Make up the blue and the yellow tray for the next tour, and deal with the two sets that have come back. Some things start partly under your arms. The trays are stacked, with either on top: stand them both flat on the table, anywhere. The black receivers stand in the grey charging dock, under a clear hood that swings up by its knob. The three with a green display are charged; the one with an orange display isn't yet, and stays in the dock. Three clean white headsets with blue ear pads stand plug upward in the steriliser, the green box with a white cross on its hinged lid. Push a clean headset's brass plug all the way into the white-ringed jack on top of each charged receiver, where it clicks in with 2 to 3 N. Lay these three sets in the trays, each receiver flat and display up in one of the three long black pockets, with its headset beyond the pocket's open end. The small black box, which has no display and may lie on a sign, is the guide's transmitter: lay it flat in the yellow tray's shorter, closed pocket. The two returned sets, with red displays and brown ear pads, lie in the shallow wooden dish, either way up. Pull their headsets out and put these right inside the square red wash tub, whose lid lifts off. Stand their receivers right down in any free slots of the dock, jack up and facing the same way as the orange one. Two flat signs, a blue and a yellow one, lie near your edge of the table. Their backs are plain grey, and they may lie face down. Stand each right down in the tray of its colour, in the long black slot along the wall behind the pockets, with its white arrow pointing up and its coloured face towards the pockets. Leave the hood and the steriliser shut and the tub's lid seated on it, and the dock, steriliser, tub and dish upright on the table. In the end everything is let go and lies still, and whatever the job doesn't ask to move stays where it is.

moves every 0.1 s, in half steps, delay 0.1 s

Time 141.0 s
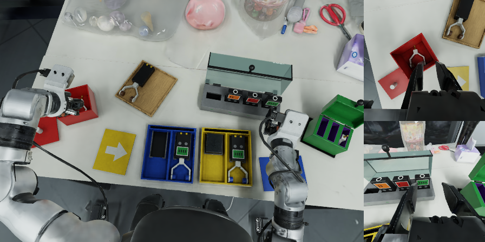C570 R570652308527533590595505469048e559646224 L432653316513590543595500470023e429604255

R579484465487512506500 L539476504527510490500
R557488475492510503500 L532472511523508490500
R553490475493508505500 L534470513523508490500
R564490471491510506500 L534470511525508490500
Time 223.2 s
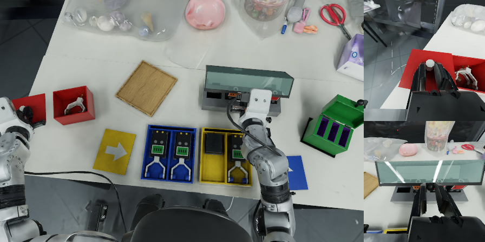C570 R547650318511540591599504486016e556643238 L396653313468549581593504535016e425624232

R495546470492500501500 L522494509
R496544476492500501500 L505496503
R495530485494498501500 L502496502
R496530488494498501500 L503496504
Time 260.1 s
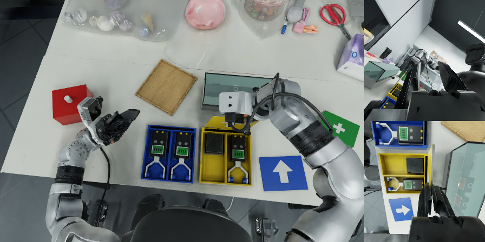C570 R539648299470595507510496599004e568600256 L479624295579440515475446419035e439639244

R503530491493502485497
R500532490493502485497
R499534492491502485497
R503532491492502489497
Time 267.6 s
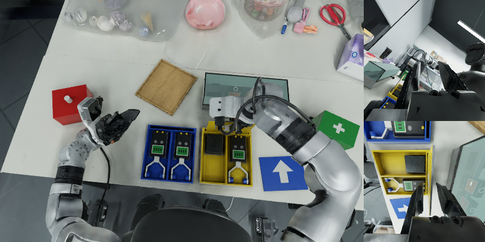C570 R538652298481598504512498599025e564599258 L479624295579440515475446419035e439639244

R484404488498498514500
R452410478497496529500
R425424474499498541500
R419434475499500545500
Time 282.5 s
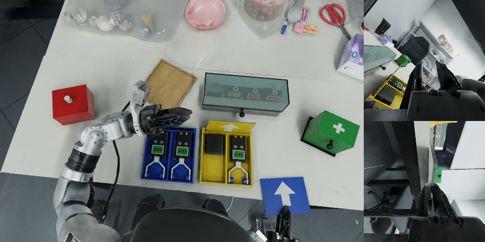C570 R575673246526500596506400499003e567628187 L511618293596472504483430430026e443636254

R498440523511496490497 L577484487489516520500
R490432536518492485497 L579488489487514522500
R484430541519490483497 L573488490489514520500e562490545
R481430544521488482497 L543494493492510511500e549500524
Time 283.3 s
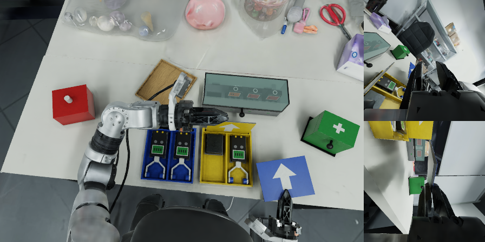C570 R569655257515483597495402483003e569624187 L528616291599491494489422438026e455634264

R474426551527488477497 L504488497e521506503
R474426551527486477497 L502492500e522508500
R474426549527486477497
R473428547525486480497 L499504504
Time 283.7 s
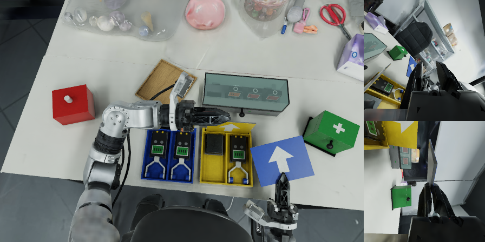C570 R564644266505469595485406470003e571626191 L528615290599488493487422438026e457635264

R473426547527488479497
R473426547527488479497
R475430543525488480497
R482450527518492485497 Le516506499
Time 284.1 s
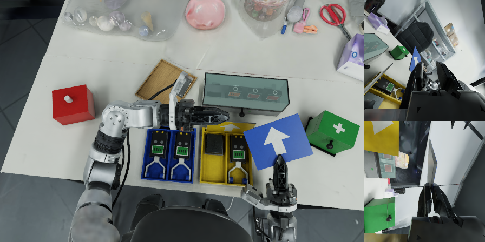C570 R560633275493457590479412457003e574629197 L528615290599489494488422438026e457635264

R485456523516494487497 Le516506499
R487458522516494489497
R487454522516494489497
R491462518514494490497
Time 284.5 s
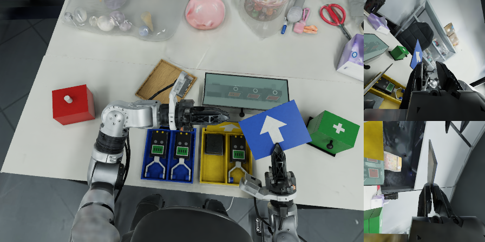C570 R557627280487452587475417450003e575629201 L528615290599489494488423438026e459635264

R492466513513496492497
R494468511513496492497
R496470511513498492497
R496470511513496492497
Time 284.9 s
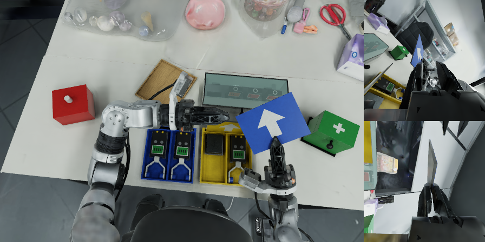C570 R555624282483450585474419447004e576630204 L528615290599489494488423438026e459635264

R496470511513498494497
R497472509511498494497
R499474506509500494497
R500478502508500497497
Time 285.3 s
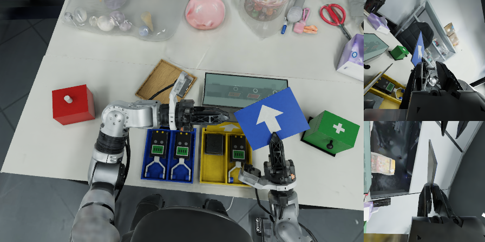C570 R554623284481448583473421445004e576630205 L528615290599489494488423438026e459636264

R500478500510500496497
R502478500510498496497
R502478500510500496497
R502478500510500496497
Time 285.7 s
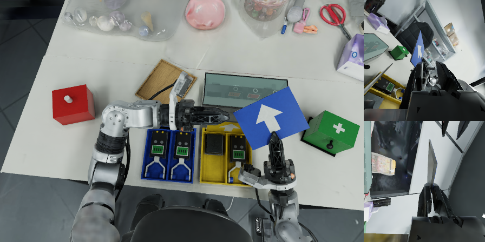C570 R554622284480448583473421444004e576630206 L528615290599489494488423438026e459636264

R504482499508500499497
R502488500
R500494500
hold
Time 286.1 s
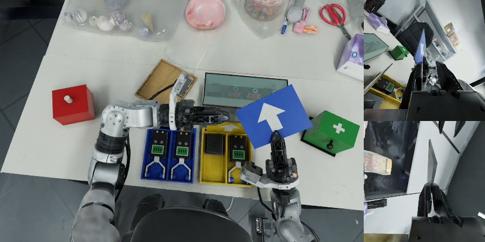C570 R555620284479445581472424442004e577630206 L528615290599489494488423438026e459636264

hold
hold
L510520513502508488500
L518536521502514475500
L518542525503512479500
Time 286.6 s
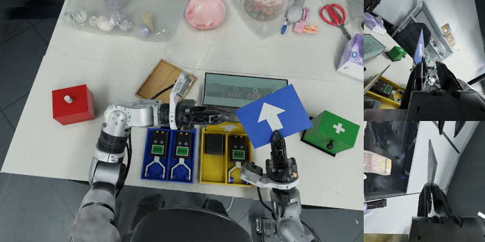C570 R555620284479445581472424441004e577630206 L529615291598483490481423439026e460635264

L523532517504510487500
L530516507504508489500
L531512505503506491500
L519510503501502494500
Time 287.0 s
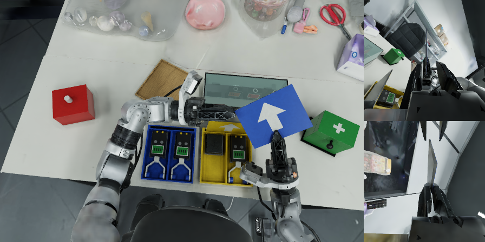C570 R555620284479445581472424441004e577630206 L534620294595474484470427439026e464635266

L514502500
L515496495
L517496495
L517494495
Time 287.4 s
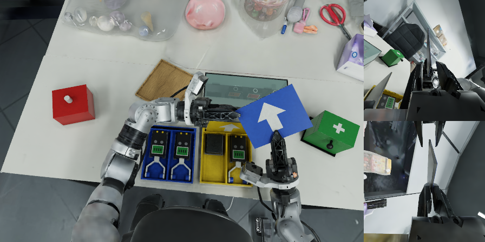C570 R555620284479445581472424441004e577630206 L536621294595472484468427439026e467635266

L518494497
L517494495
L513494496
L506496497
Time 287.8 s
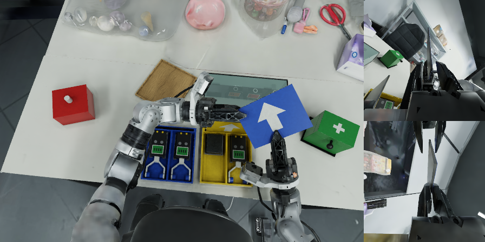C570 R555620284479445581472424441004e577630206 L539620293595472484469427439026e469634267

L504496497
L502496498
L502496498
L502496498
L502496498
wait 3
L500498500500502500474
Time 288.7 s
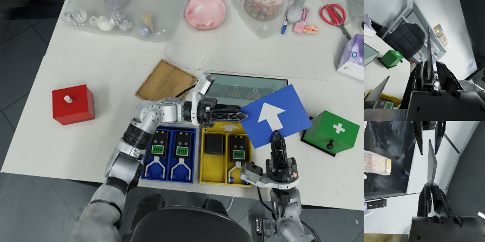C570 R555620284479445581472424441004e577630206 L540620293595473484469427439026e469634267

L500498500500502500474
L500500500500500500488
L498504502
hold
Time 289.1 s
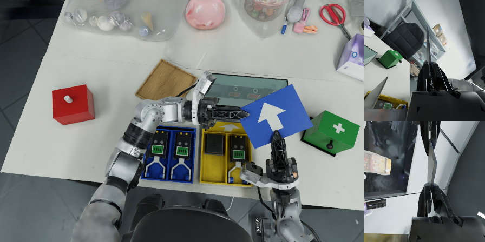C570 R555620284479445581472424441004e577630206 L540619293595472483468428439004e469634267

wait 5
R500500500500502500532
R500500500500502500532
R500498498502500500523
R498498498502498500505
hold
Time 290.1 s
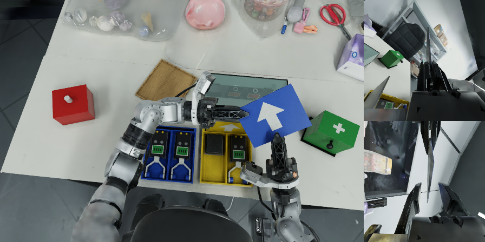C570 R555620284479445581472424442034e577630206 L540620293595473484469427439004e469634267

hold
hold
R506516477
R512532451
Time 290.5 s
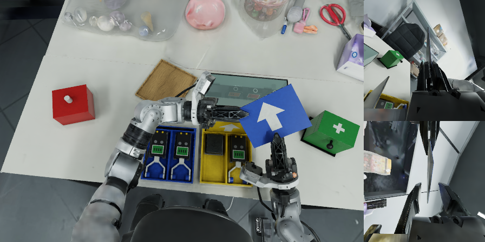C570 R555620284479445581472424441034e576629206 L540620293595473484469427439004e469634267

R514534451
R523520478497500507500 L484474501507502507497
R532514499494498513500 L470450503516502514497
R542516507491498518500 L460428503521504515497
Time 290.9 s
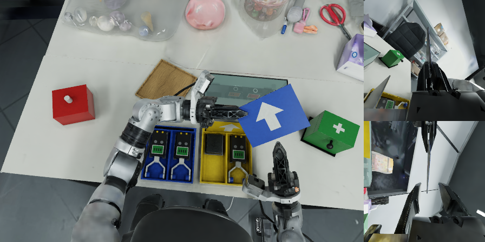C570 R557625277480445581474423441034e576628201 L538618294596477483471428437004e468633268

R560512508486498525500 L451436500525506516497
R577506510484500529500 L443450501528506520497
R566502507486500525500 L456468501521504515497
R539500506494502515500 L454482502523504518497
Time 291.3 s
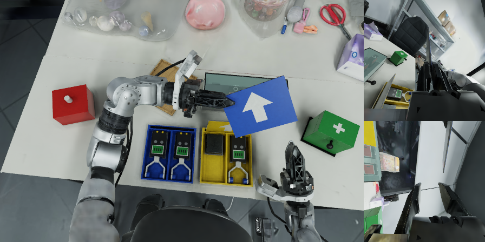C570 R567627279485449585485416447034e578624201 L529608295597491479478436426004e461623273

R516500501497502507500 L444494505530504523497
R508502501 L433504509537504528497
R504500499 L433514509537504528497
L433524511537504528497
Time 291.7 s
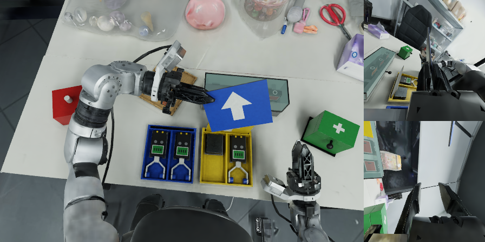C570 R570627279488450586489415449034e579622201 L518608296597509476484448416004e453615273

L431528511539504528497
R504502501 L431536513539504528497
L431542513539504528497
L455530511525502518497
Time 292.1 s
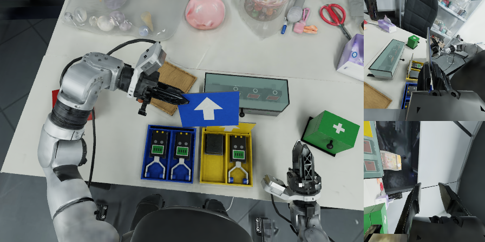C570 R570627279489450586489415449034e579622201 L506613298592530477488466407004e445610271

L457536511525500516497
L451544512527500518497
L450544514525498518497
L456546513525500516497
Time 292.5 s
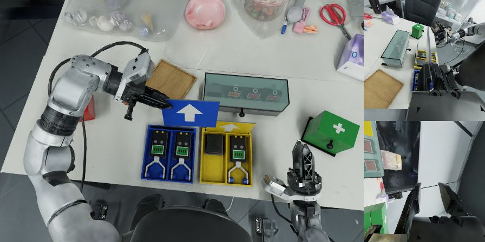C570 R570627279489450586489415449034e579622201 L498621299588544481490479403004e440610267

L456556513525500514497e474498476
L456562513525500516497e473500474
L470542513520500509497
L479536509513500504497
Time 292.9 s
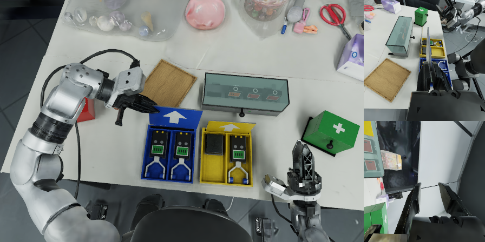C570 R570627279489450586489415449034e579622201 L490631300582555486490490401004e436610263

L478534514513496506497
L476534516511494506497
L480526515511494506497
L482522513509494505497
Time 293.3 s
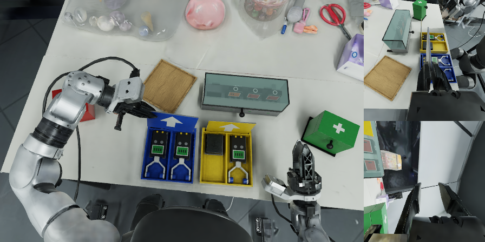C570 R570627279489450586489415449034e579622201 L488637300581558487488495401004e435612262

L484518513507494503497
L484516513507496503497e493490495
L484514513507494503497e493488495
L486514510504496501497
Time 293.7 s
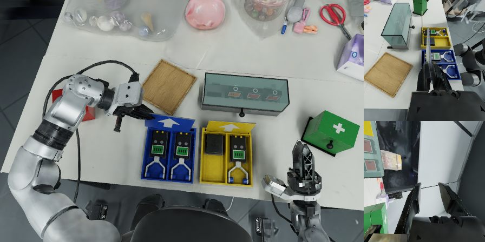C570 R570627279489450586489415449034e579622201 L486642300578561489488498401004e434613261

L489510510506496499497
L490506512504494499497
L491504510504494499497
L492498511502494500497
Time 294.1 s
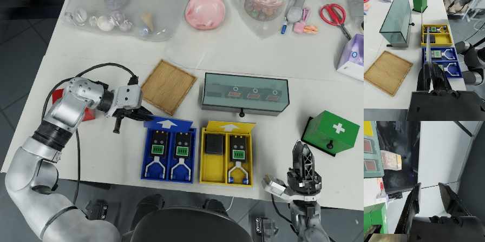C570 R570627279489450586489415449034e579622201 L486644300578561490487500401004e434612260

L491498510502494500497
L492496511502494502497
L492496511502494502497
L493496509
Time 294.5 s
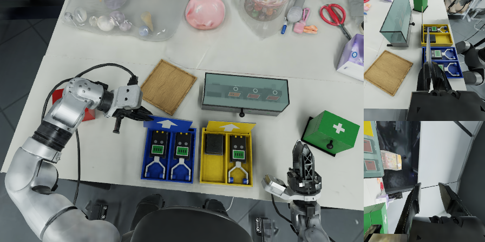C570 R570627279489450586489415449034e579622201 L485644301578561490488499401004e433612260

L495496509
L497496505
hold
hold
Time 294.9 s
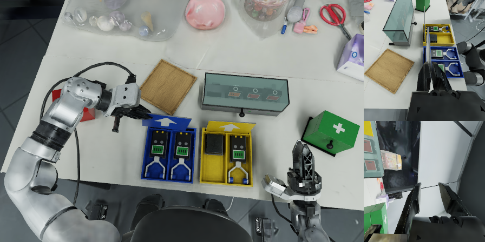C570 R570627279489450586489415449034e579622201 L484643302578562492490500400004e433612260

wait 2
L503508504502502498497
L504516510
L505522507
L504524501
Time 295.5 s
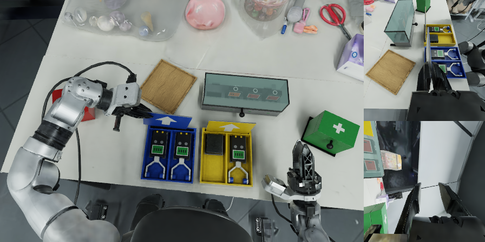C570 R570627279489450586489415449034e579622201 L485644303579561493490502401004e434613261

L506518501
L509516503
L509514505
L509510505
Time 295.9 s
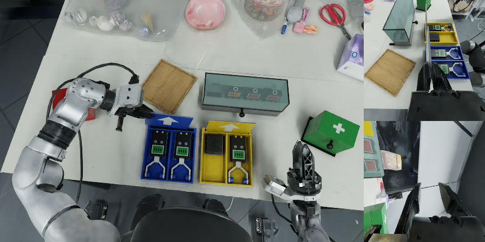C570 R570627279489450586489415449034e579622201 L486647303579561493490502401004e435615261

L514512500
L519514495
L523514492
L525516490
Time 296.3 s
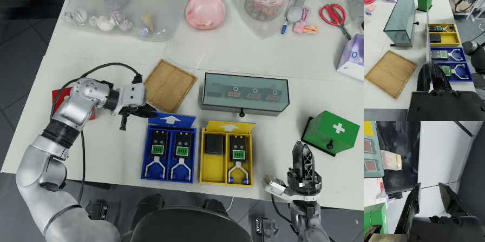C570 R570627279489450586489415449034e579622201 L488647304579560494490503401004e436615262

L513518490496502499497
L503522491495502495497
L495526493494502489497
L491528493494500487497
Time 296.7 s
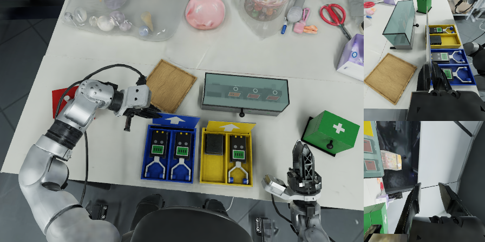C570 R570627279489450586489415449034e579622201 L490648304581558494489504401004e437617262

L489526494492500489497
L491516493496504488497
L493514497496502488497
L491514497496502488497e504506501
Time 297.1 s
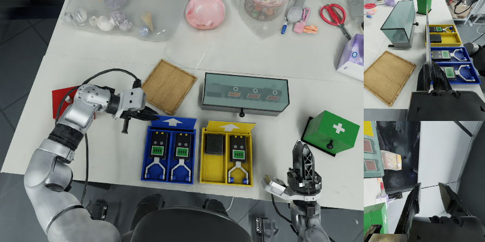C570 R570627279489450586489415449034e579622201 L488652304584554493490503401004e437619262

L495510495496502490497e502502502
L497508494497502494497
L499504494
L499504494
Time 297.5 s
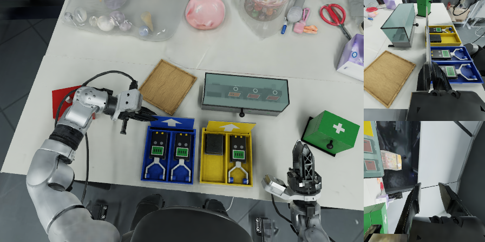C570 R570627279489450586489415449034e579622201 L487653304586550492490503401004e438620262

L501504496
L501504496
L501504496
L503502495
